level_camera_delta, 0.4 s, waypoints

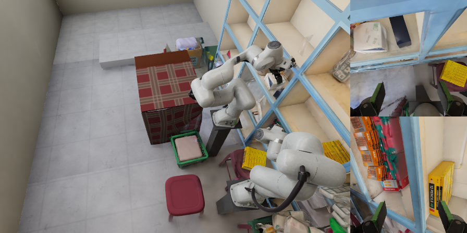R 789 1206 534, 82 56 8, 56 -83 3, 88. L 718 974 929, 48 88 8, 9 4 -99, 88. Camera 1264, 0 85 53, 100 0 0

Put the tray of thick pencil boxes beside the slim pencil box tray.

R459569523497501509500
